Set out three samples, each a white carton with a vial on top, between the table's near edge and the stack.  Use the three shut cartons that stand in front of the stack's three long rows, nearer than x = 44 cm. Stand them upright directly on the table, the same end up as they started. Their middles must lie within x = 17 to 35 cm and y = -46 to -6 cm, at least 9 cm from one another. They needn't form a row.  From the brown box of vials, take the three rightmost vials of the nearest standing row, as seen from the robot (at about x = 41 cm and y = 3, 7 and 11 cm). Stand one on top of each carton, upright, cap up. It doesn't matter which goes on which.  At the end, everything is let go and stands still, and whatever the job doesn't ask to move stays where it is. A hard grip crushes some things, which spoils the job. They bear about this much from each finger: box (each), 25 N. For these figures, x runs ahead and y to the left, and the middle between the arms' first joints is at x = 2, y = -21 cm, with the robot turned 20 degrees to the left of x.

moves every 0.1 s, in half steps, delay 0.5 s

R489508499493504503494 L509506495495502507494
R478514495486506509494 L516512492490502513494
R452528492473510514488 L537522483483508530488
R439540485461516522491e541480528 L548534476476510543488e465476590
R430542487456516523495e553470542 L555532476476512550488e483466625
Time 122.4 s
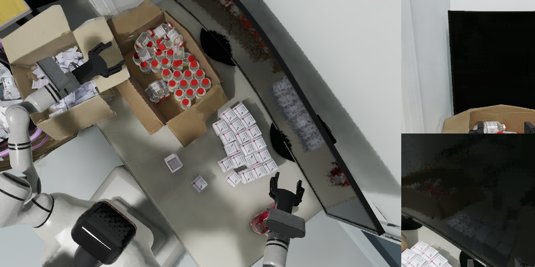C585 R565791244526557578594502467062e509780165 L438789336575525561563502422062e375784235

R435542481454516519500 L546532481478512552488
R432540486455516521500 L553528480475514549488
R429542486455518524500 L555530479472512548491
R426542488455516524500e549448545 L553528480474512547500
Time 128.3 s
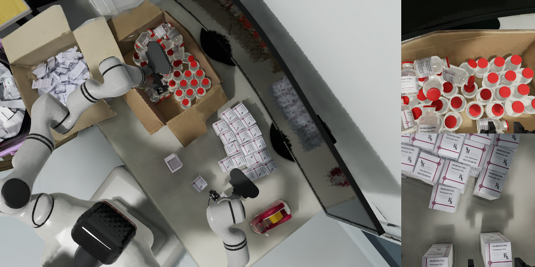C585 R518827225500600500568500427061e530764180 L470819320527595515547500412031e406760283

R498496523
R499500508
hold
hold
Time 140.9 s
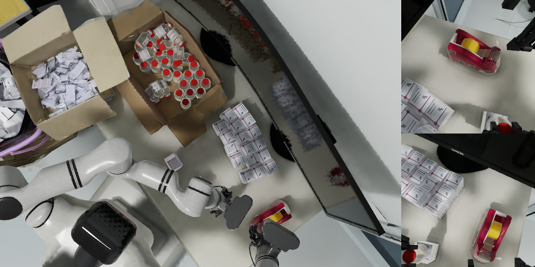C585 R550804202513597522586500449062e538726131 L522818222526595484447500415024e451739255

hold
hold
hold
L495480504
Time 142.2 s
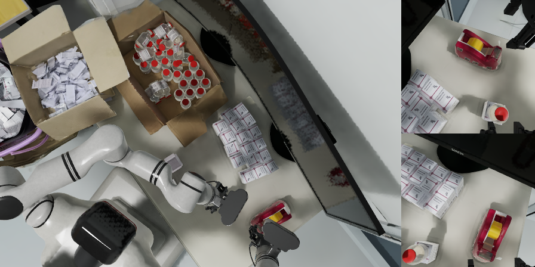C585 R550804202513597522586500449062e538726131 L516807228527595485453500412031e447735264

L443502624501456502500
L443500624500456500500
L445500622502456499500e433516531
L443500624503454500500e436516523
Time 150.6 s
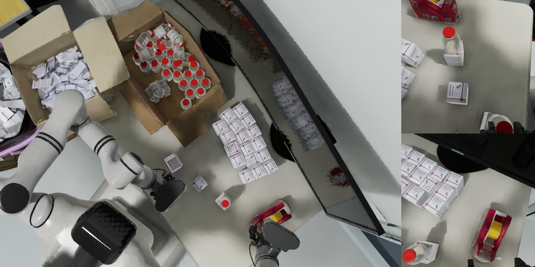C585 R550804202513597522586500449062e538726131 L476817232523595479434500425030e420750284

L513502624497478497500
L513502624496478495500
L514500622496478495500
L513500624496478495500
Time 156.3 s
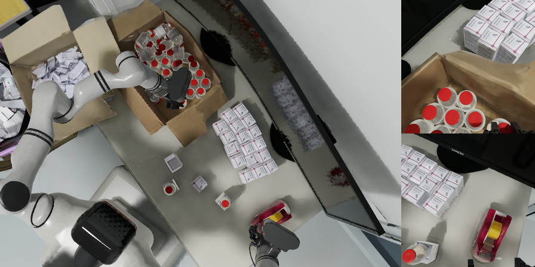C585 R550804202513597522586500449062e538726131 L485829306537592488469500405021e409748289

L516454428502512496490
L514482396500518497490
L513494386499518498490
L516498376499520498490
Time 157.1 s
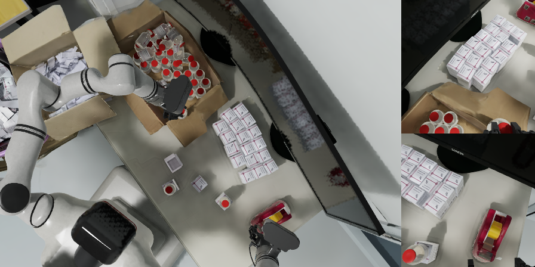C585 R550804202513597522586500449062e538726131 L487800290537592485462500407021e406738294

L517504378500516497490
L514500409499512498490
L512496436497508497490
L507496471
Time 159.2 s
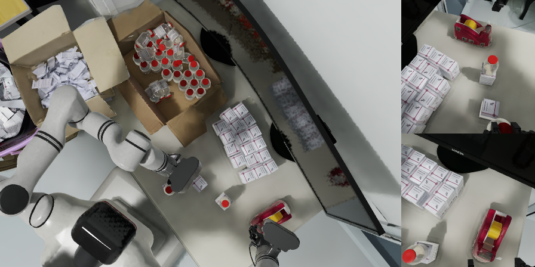C585 R550804202513597522586500449062e538726131 L492802242534591477445500417021e421746286

L502534499
L498522501
L500512503
L497508503
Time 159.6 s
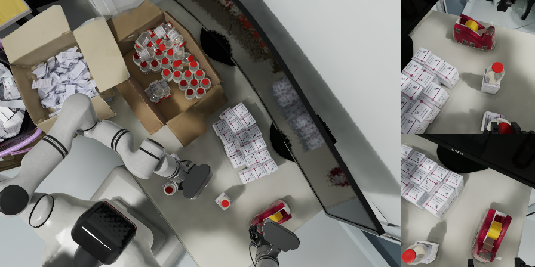C585 R550804202513597522586500449062e538726131 L500811237534591477445500417021e426749281

L498506504501500502514e502490506
L497506503501500502510e501488507
L499502506503500500506
L499502506
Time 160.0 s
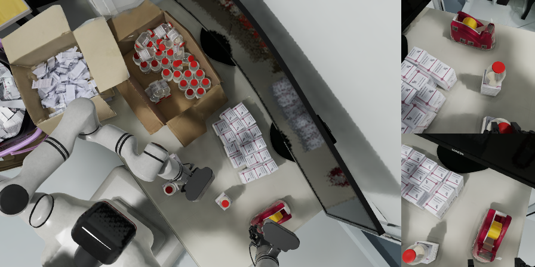C585 R550804202513597522586500449062e538726131 L501816236534591477445500417021e427752279

hold
hold
L494486505500500500531
L489470509500500500531
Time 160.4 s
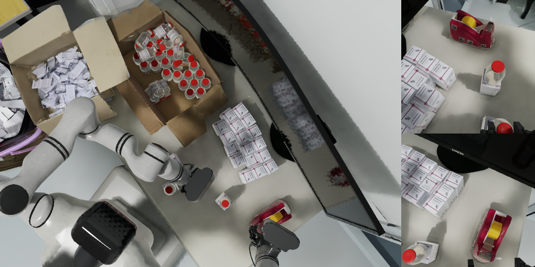C585 R550804202513597522586500449062e538726131 L501817236534591477445499417031e427751279

L480440516500500500519
L469418522
L475432523
L483456517
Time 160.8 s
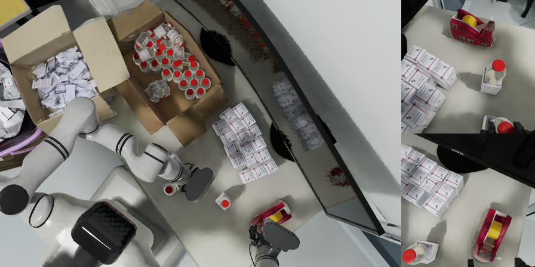C585 R550804202513597522586500449062e538726131 L500817236534591477444500417036e427750280

L491480508
L498494504
hold
hold
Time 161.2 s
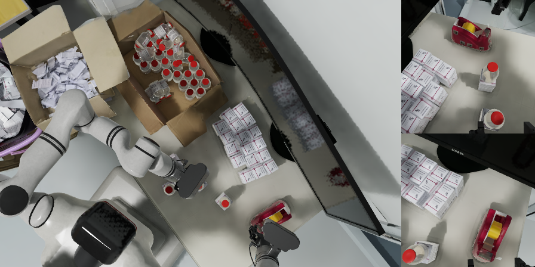C585 R550804202513597522586500449062e538726131 L496804239534591477444499417061e425745284

hold
hold
hold
hold
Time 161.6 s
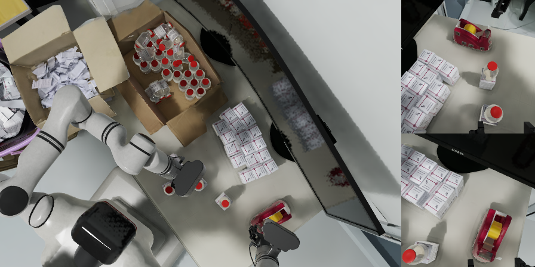C585 R550804202513597522586500449062e538726131 L494800241534591477444500417061e424742285

hold
hold
hold
hold
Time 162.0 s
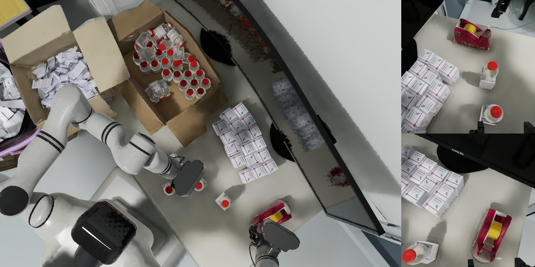C585 R550804202513597522586500449062e538726131 L494800241534591477444500417061e424742285

hold
hold
hold
hold
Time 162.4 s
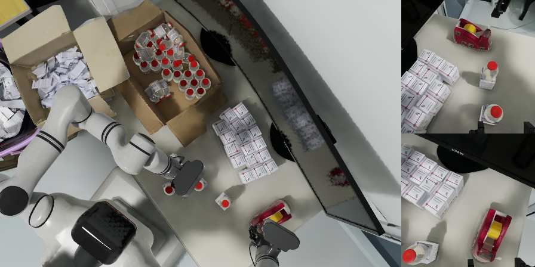C585 R550804202513597522586500449062e538726131 L494800241534591477444500417061e424742285

done
